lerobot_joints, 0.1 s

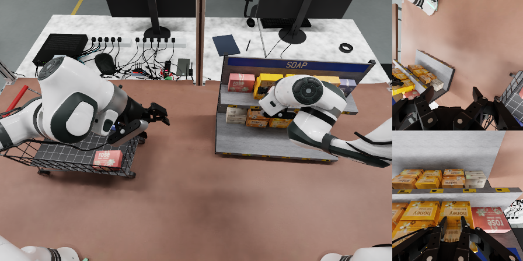R joints -6 -3 30 -126 -45 155 -116, 614 -276 338, 66 -3 -75, 5 100 0, 35. L joints -27 -22 -12 -133 -30 133 142, 389 143 392, 13 -48 -87, -24 84 -49, 89. Camera -6 10 1011, 54 1 -84, 2 -100 0
{"right_j1.pos": -5.9, "right_j2.pos": -2.8, "right_j3.pos": 30.1, "right_j4.pos": -125.7, "right_j5.pos": -45.1, "right_j6.pos": 155.3, "right_j7.pos": -115.7, "right_grip.pos": 39, "left_j1.pos": -26.7, "left_j2.pos": -21.6, "left_j3.pos": -11.9, "left_j4.pos": -132.8, "left_j5.pos": -29.9, "left_j6.pos": 133.2, "left_j7.pos": 141.7, "left_grip.pos": 100}

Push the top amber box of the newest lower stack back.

{"right_j1.pos": -6.1, "right_j2.pos": -1.9, "right_j3.pos": 30.3, "right_j4.pos": -124.7, "right_j5.pos": -47.4, "right_j6.pos": 154.8, "right_j7.pos": -113.9, "right_grip.pos": 39, "left_j1.pos": -26.7, "left_j2.pos": -21.6, "left_j3.pos": -11.9, "left_j4.pos": -132.8, "left_j5.pos": -29.9, "left_j6.pos": 133.2, "left_j7.pos": 141.7, "left_grip.pos": 100}
